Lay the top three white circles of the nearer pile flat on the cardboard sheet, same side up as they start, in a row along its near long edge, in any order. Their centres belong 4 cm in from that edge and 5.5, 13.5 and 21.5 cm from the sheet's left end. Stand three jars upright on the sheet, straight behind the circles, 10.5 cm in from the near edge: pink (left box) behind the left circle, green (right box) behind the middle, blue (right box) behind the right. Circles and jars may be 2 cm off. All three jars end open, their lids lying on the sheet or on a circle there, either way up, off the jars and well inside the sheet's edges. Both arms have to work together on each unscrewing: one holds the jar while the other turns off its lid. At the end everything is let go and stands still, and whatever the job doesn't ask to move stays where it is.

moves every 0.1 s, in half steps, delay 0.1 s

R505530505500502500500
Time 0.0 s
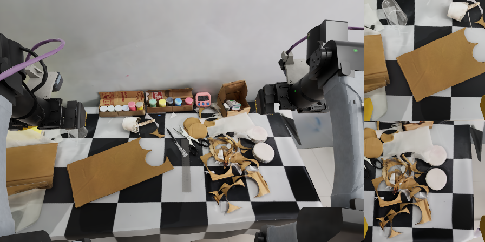C549 R564607353498588547600500504093 L426608342497589546600500506093

R510558510500506502500
R515580514502508502500
R515546517508506500500
R519536525515508499500
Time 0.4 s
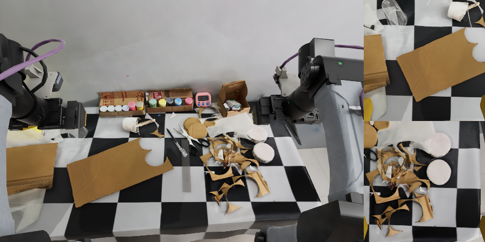C549 R564620352497592540600502503093 L426608342497589546600500506093

R520536529519510498500
R523558525515512499500
R520540523513510499500
R521538527515510499500
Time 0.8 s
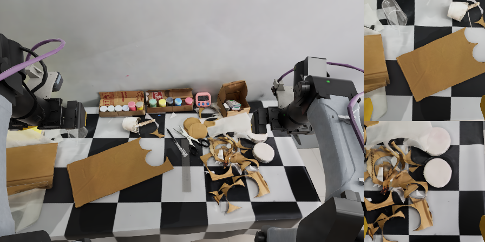C549 R566630353498591541600502501093 L426608342497589546600500506093

R522542529517510498500
R525564528513512499500
R521542525513510499500
R522538529515512497500
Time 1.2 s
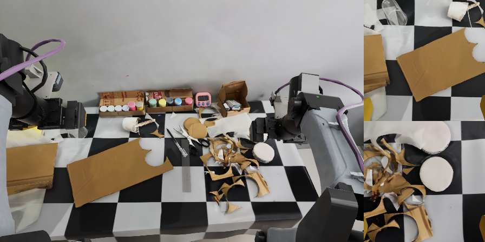C549 R568641355499591541600502498093 L426608342497589546600500506093

R523546534515512497500
R524568530511512498500
R523550527509510498500
R522548531509510498500
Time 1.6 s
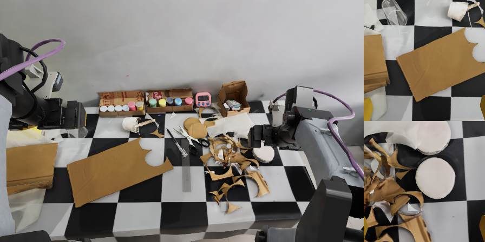C549 R569651357500590543600503495093 L426608342497589546600500506093

R521542533511510496500
R523548527509510498500
R522544523507508497500
R520524521507508495500
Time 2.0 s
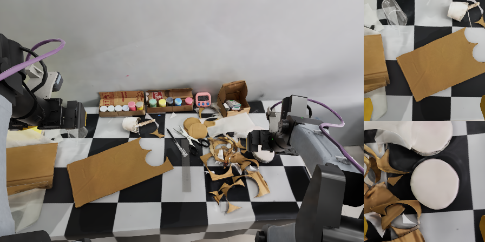C549 R570660359500590544600503493093 L426608342497589546600500506093

R516518522507506495500
R515518517507506497500
R515522514505506497500
R514524511502506498500
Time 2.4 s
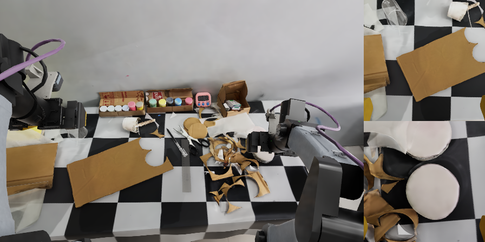C549 R571663361501589546600503493093 L426608342497589546600500506093

R514520511503506497500
R514518511503506497500
R512520509502506498500
R512516509502506498500
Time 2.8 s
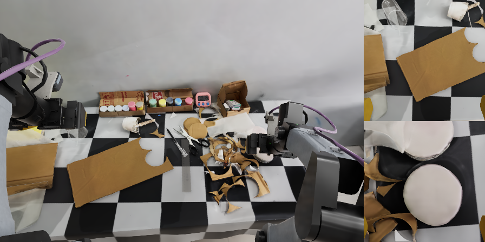C549 R572666362501589546600503493093 L426608342497589546600500506093

R513510507502506498500
R511504504502506498500
R511504504500506498500
R512504503500506498500
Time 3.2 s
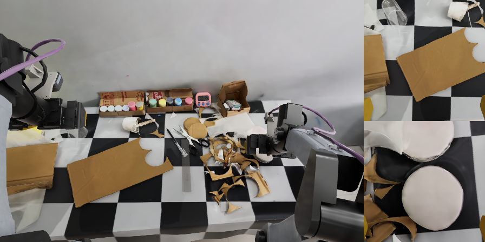C549 R572667363501588547600503493093 L426608342497589546600500506093

R512504503500506498500
R510502502
R508502502
R504502499
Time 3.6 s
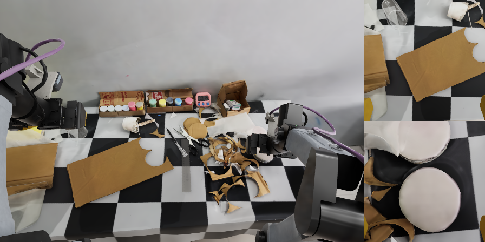C549 R573668363502588547600502491093 L426608342497589546600500506093

R502502498
hold
hold
hold
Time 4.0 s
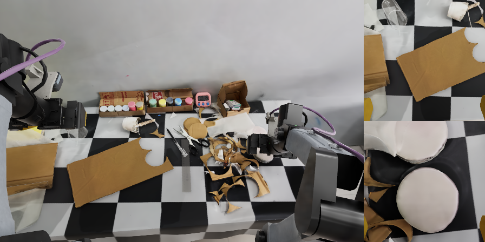C549 R573668363503588547599502490093 L426608342497589546600500506093

R502514509
R505524513
R508530518
R506524518
R506516520
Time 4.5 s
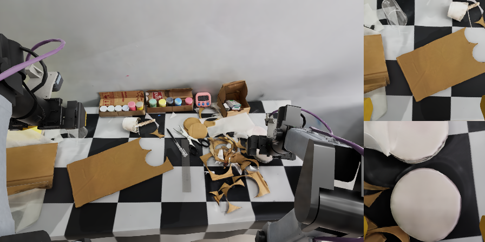C549 R574672364503589545599502489093 L426608342497589546600500506093

R504512517
R501506513
R500508510
R500508510
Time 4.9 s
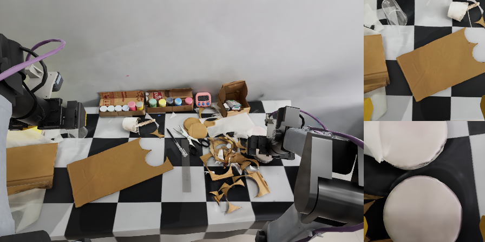C549 R575674366504589546599502489093 L426608342497589546600500506093

R498512508
R499514506
R499508506
R499504506
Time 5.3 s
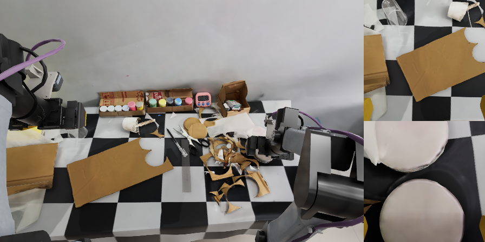C549 R575676367504589546599502489093 L426608342497589546600500506093

R497500503
hold
hold
hold
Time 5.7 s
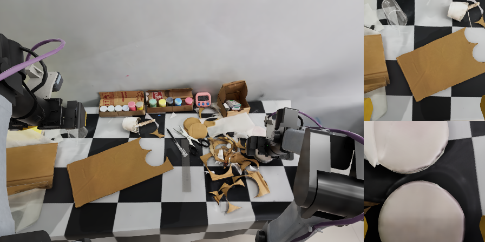C549 R575676367504588547599502489093 L426608342497589546600500506093

R498500502500498500469
R498500502500498500469
R498500502500498500483
R498500502500498500491
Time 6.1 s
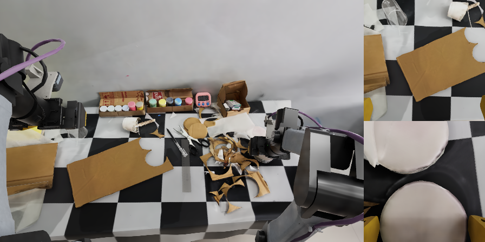C549 R575676367504588547599502489072 L426608342497589546600500506093

R498500502500498500491
R498500502500498500491
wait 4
R500480502
R500462502
R492434500
R485404501502498500490
R485392501
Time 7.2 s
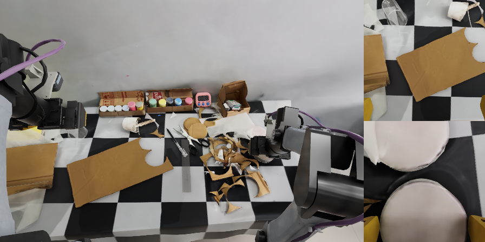C549 R575674367503589546599502489072 L426608342497589546600500506093

R459408491502494500490
R434436475498492502490
R415456465493490503490
R414464463496494501490
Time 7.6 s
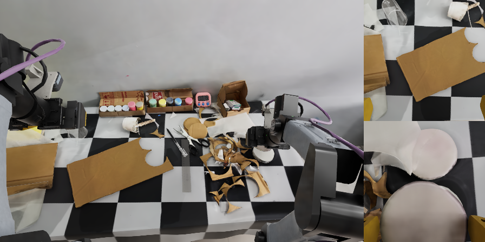C549 R568663368501587549600501496072 L426608342497589546600500506093

R420472462496498499490
R422480463496498499490
R454490466
R455498462494504499490 L493490505506500499500
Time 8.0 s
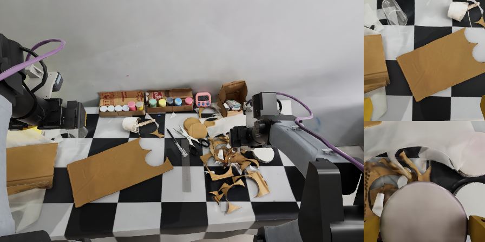C549 R553659365496587549600502506072 L426608342497589546600500506093

R449498460496504499490 L484480507511500498500
R431494459496500499490 L477470511516500499500
R450492467 L485470513516502499500
R456492468498504498490 L491460521520506500500
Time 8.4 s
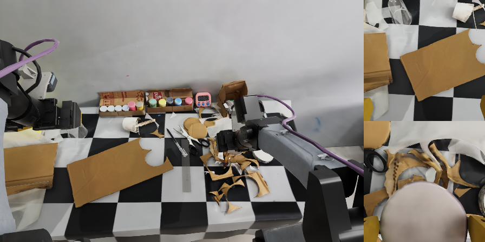C549 R542659362493588547599502511072 L423608341496589546599500510093

R452492467498504498490 L491452523524508501500
R436490464498502498490 L484446525526508502500
R456490468 L489456522522508501500
R461490473498506498490 L491456523522510501500
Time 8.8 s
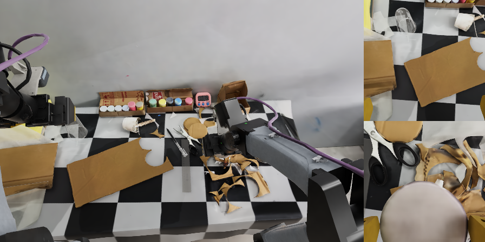C549 R530660358490588547599502516072 L420604342495585552599500511093

R454488476499504496490 L491456525524510501500
R436488472501502496490 L486448526528508502500
R453488482 L491454525524508501500
R455484488500506498490 L491452525524510501500
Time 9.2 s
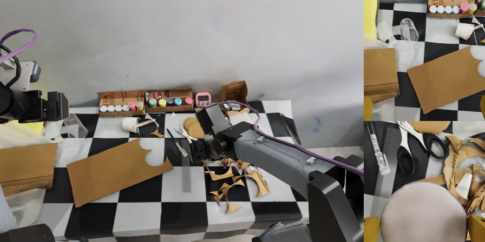C549 R520660353489588545598502521072 L417601344495582557599499511093

R449480491502504498490 L489448524526510502500
R431478487502500498490 L484446525528510502500
R449480489 L491452523524510503500
R453480490503504497490 L500460520520510502500
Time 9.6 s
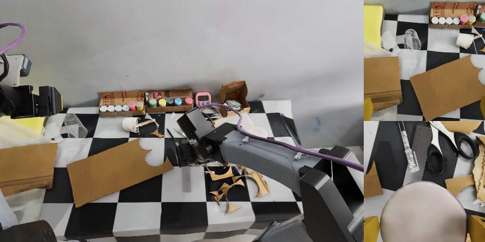C549 R510660351486589544597502526072 L414598346495578562599498511093

R449482489503504497490 L506468518516510503500
R432482485503500497490 L505472513514508503500
R452482488 L505474513514508503500
R455482490503504497490 L505474513512508503500
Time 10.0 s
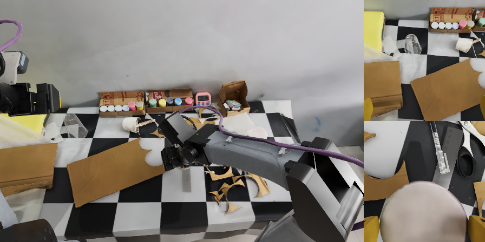C549 R499660348484588544595502531072 L414596347495576565599498510093

R449482489503504497490 L504476511512506503500
R429482487503500497490 L503482507508504502500
R450484487 L501492504
R453484490503502497490
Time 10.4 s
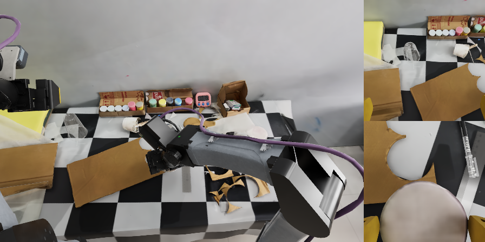C549 R488660345482588543594502535072 L415594348497573568600498507093

R451484489503502495490
R431482487503500495490
R450484487 L498504498
R453484488501500496490
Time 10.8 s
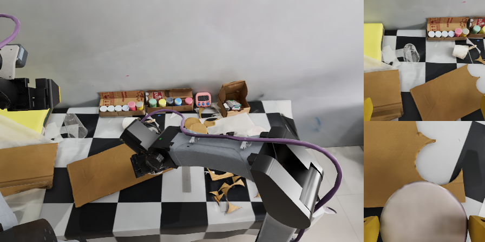C549 R477659343480588542592502539072 L415593348497572569600498506093

R453486488501502494490
R434486486503498495490
R452488486
R454488484503500495490
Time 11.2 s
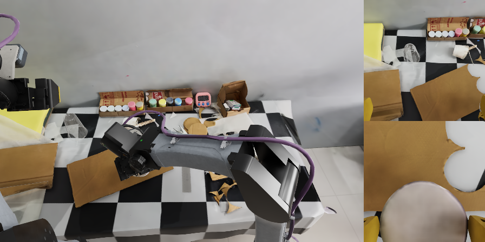C549 R466659341477588541590503544072 L415593348497572569600498507093

R452488488501500494490
R433486488503498495490
R452488486503498495490
R457490482502498492490
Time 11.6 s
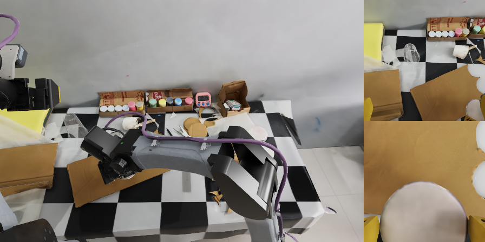C549 R455659338475588540588503548072 L415593348497572569600498507093

R452490484502500492490
R434490484503498495490
R456494484504500493490
R459496483502498492490
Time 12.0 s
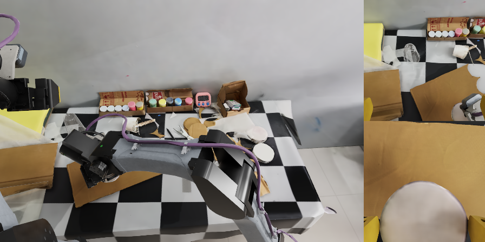C549 R444658335472588539585504552072 L415593348497572569600498507093

R460494487502500490490
R451490489502498492490
R464494486502498492490
R479498485502500490490
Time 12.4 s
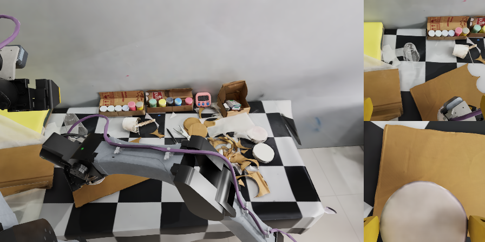C549 R433658333470587538583504556072 L415593348497573568600498507093

R486500489502500490490
R486498491502500490490
R490498492502500490490
R493498492502502490490
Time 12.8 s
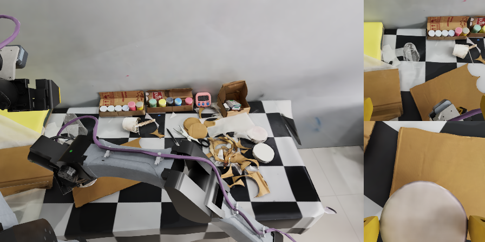C549 R428658332470588538582504557072 L415593348497573568600498507093

R498498491502502490490
R498500491502502490490
R497500493502502490490
R499500494502502492490
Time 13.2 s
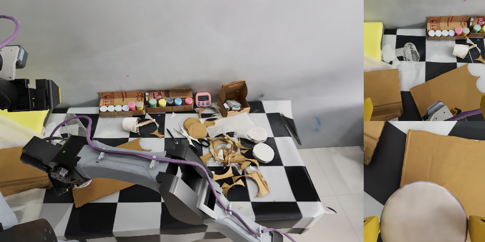C549 R425658331470588537581503558072 L415593348497573568600498507093

R507500495502502492490
R513500497502502490490
R511500496502502492490
R511498496502502492490
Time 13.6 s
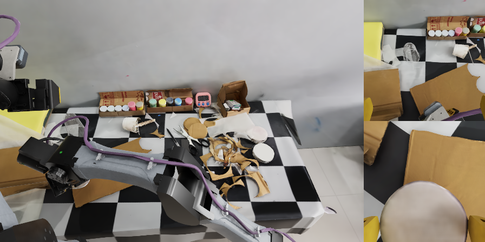C549 R424658331470588537581503559072 L415593348497573568600498507093

R511500496504502493490
R509500498503504495490
R508500500503504495490
R505500503
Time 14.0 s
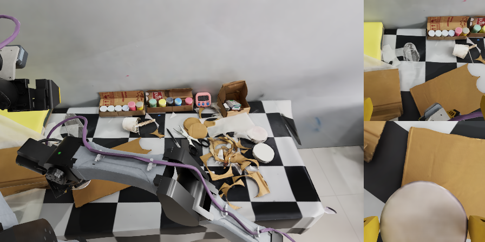C549 R425658330472588537581501559072 L415593348497573568600498507093

R503500505
R502500502
hold
hold
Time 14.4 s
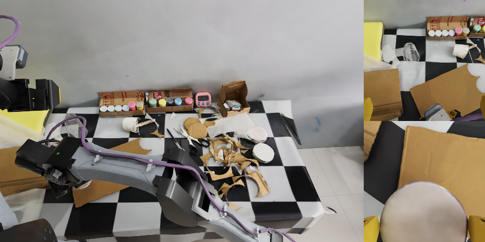C549 R425658330474588539581499558072 L415593348497573568600498507093

hold
hold
R498530500
R498558500
R498578500
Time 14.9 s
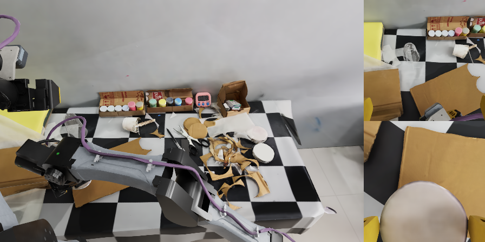C549 R425659330474589539582499558072 L415593348497573569600498507093

R494574499
R485552501502498511490
R481540502501498513490
R485536501502498511490
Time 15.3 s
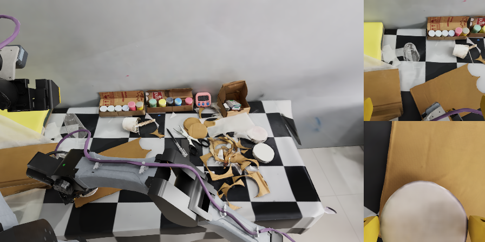C549 R427671330477590538582496558072 L415593348497573569600498507093

R485524501502498509490
R487522501500498508490
R490524500501498506490
R494528499
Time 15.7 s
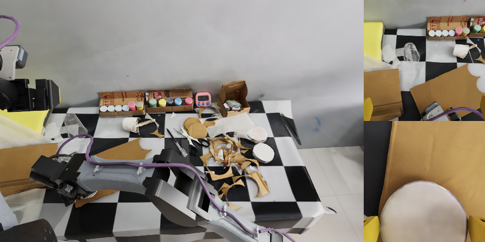C549 R426674330474589539582498558072 L415593348497573569600498507093

R497532497
R498534498
R498534498
R498528498
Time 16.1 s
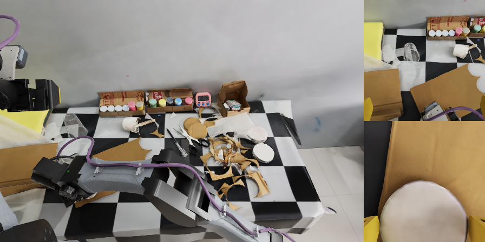C549 R425676330474588539582499558072 L415593348497573569600498507093

R498522498
R500518498
R500518498
R501518496
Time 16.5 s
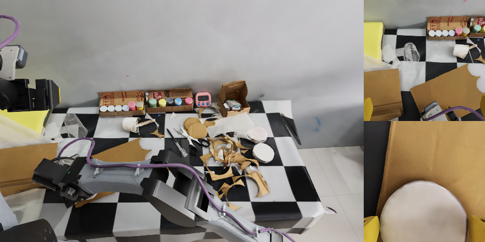C549 R425677330474588539582499558072 L415593348497573569600498507093

R500512498
R496504499
R496500499
hold
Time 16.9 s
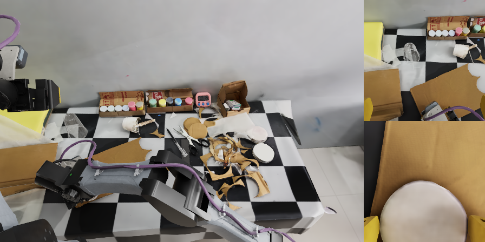C549 R425679330473588539582499558072 L415593348497573569600498507093

hold
hold
hold
R500498498498500500516
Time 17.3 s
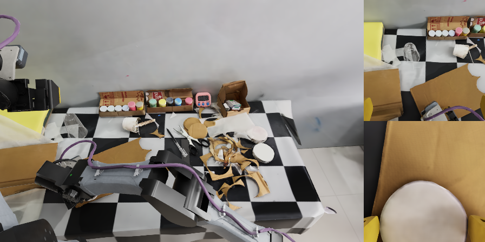C549 R425679330473588539582500558072 L415593348497573569600498507093

R500498498498500500516
R500500498498500500512
hold
hold
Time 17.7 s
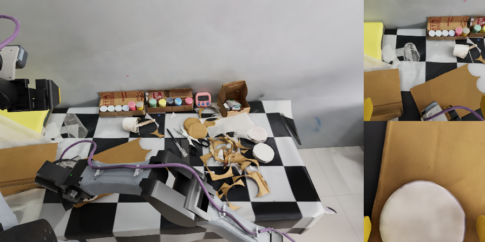C549 R425679330473588539582500558087 L415593348497573569600498507093

hold
R502484498
R502470498
R502446500
R500418500
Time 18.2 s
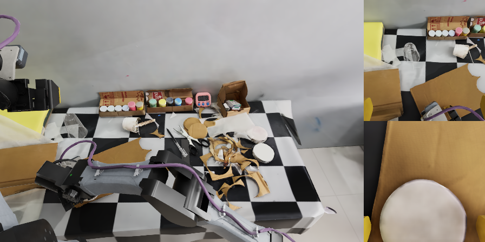C549 R426679330474589538582499558087 L415593348497573569600498507093

R521394509502504502500
R550386517502508502500
R582404520502512500500
R597418523502514502500
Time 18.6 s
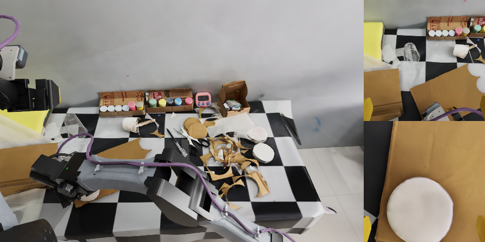C549 R428671329475589538582499558087 L415593348497573569600498507093

R604438531501518504500
R569454529503516507500
R561460530504516509500
R559460529505516513500
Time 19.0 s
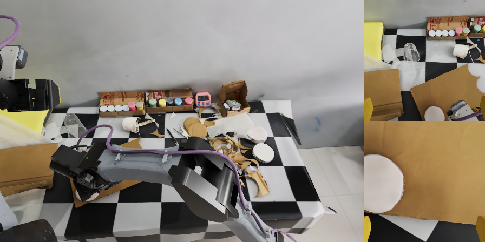C549 R443666331481591538584496553087 L415593348497573569600498507093

R578458529507518514500
R554450532507516516500
R550446535508516518500
R554452534509516516500
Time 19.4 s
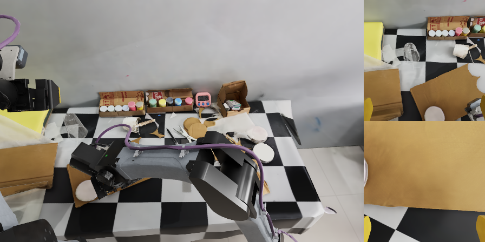C549 R454666333484591538587495549087 L415593348497573569600498507093

R577462531508518512500
R557460529508516512500
R555460530509516514500
R561460530509516514500
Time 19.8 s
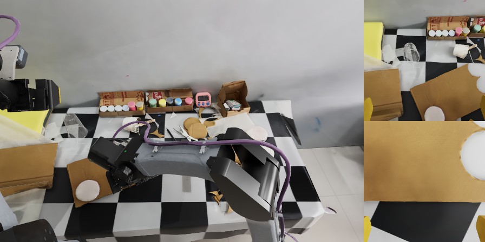C549 R465665336485591539590496544087 L415593348497573569600498507093

R582466530508518512500
R559462529508516512500
R555462530510514512500
R560468527510514512500
